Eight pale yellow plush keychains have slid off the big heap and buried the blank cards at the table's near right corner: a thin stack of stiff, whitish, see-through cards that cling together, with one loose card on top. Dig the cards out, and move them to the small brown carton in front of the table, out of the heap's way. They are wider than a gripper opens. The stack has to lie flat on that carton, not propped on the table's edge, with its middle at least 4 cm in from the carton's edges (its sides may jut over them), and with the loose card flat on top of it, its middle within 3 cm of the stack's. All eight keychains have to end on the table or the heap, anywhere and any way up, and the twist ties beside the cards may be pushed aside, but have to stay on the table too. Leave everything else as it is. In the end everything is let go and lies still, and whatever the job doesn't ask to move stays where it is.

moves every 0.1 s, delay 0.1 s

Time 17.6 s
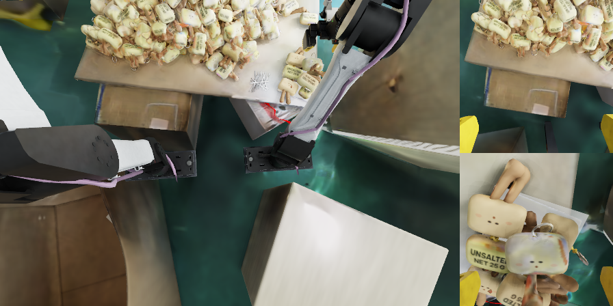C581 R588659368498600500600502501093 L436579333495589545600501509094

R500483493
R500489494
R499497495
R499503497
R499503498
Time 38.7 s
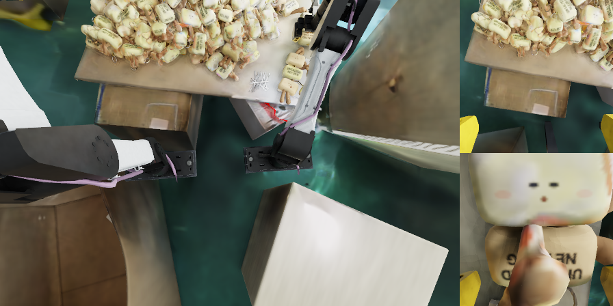C581 R588679394501600503600500492093 L436579333495589545600501509094

R484454476500507500500
R481465473500509500500
R487475485502508499500
R490478490503508499500
R493479492504508499500
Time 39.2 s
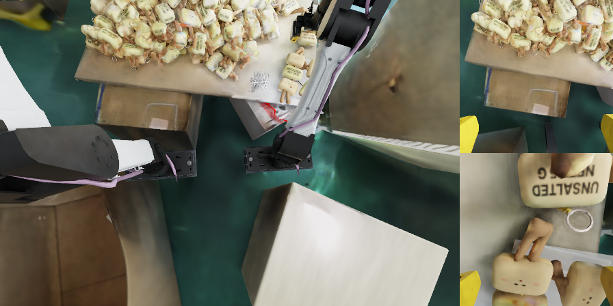C581 R581669383499600497599501487093 L436579333495589545600501509094

R492477488503508499500
R495476494504507499500
R495476498505506499500
R495478498504505499500
R495479495503505499500
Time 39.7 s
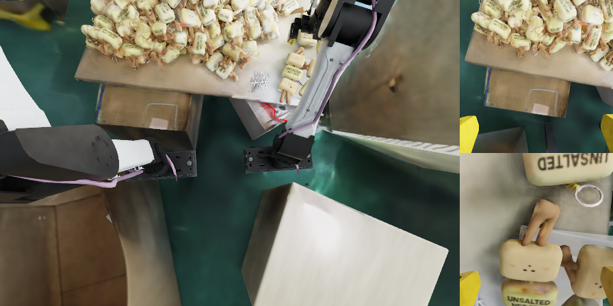C581 R578668378499600497598501481093 L436579333495589545600501509094

R495480495503505499500
R496480495503505499500
R496479496503505499500
R496479497504505499500
R497480498504504499500
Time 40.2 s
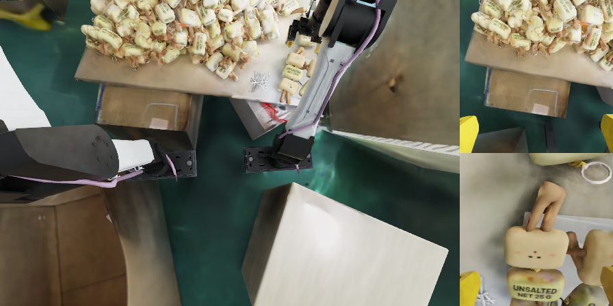C581 R576667375498600495598501478093 L436579333495589545600501509094

R498481500504503499500
R500482502504503499500
R501483503504503499500
R500483502503502499500
R500482502503502499500
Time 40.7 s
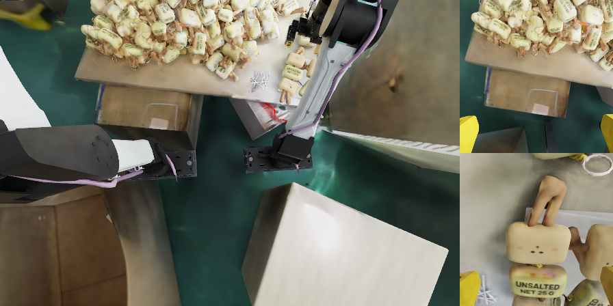C581 R575666374498600496597501477093 L436579333495589545600501509094

R500483502503502499500
R500484501503502500500
R500490500
R500498498
R500503497
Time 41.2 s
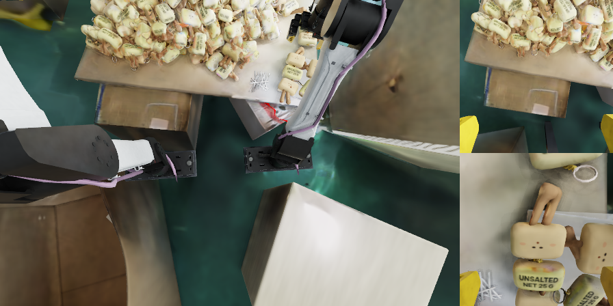C581 R575661376500600500597500475093 L436579333495589545600501509094

R500504496
R500503497
R500503498
R500502499
R500502500
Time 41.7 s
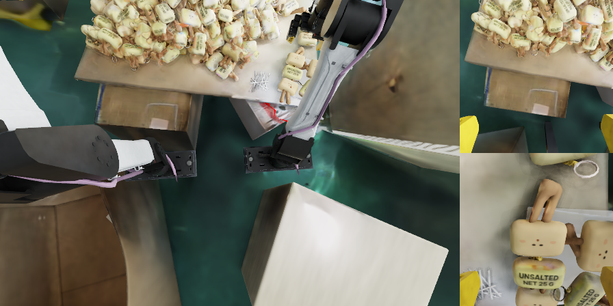C581 R575661375499600499597500475093 L436579333495589545600501509094

R500502500
R500502500
R500502500
R497513497
R494525494499501500500
R494535493
R495539496
R497543502
R498546504
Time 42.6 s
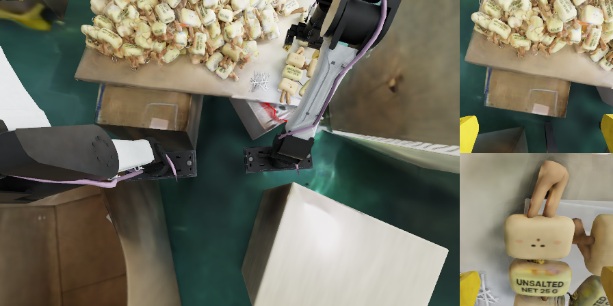C581 R574669371499600497596500474093 L436579333495589545600501509094

R499539505
R500531504
R500520504
R499514504
R499511502
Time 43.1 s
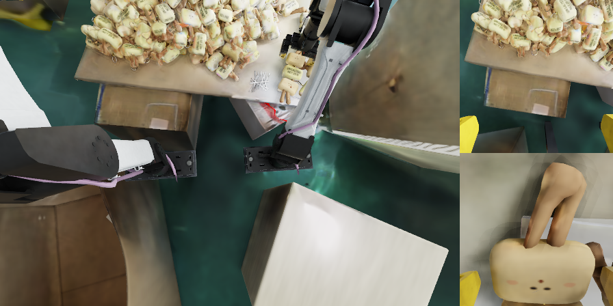C581 R574680372499600498596500473093 L436579333495589545600501509094

R498511500
R498511499
R498511498
R498510497
R499508497
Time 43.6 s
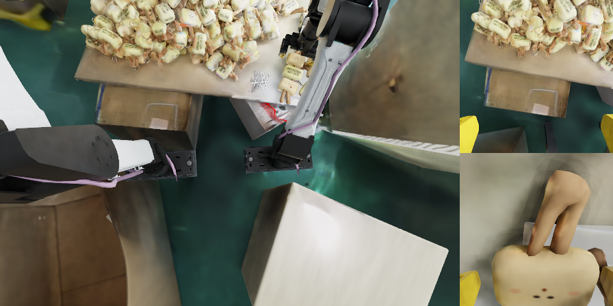C581 R573681373499600499597500474093 L436579333495589545600501509094

R501505497499501500467
R501504497499501500467
R501501498500501500483
R500499499500500500492
R500498499500500500493
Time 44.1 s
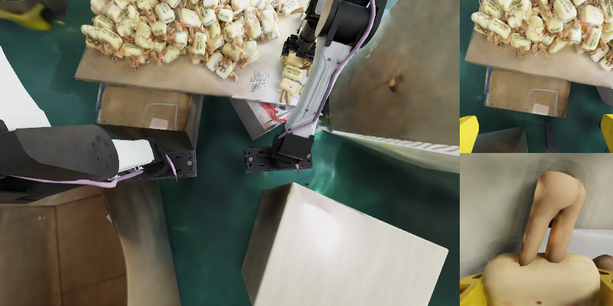C581 R573683373499600499597500474068 L436579333495589545600501509094

R500498499500500500493
R500485499
R500473499
R500461499
R501450500
R502454505
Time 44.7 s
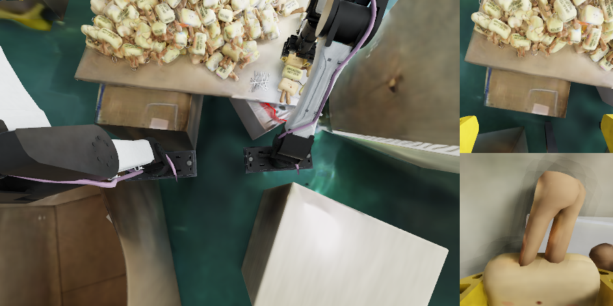C581 R572681370498600496597500474068 L436579333495589545600501509094

R503463509504500499490
R503473511504500499490
R504478511504500499504
R504479513505500498500
R504480514506500498490
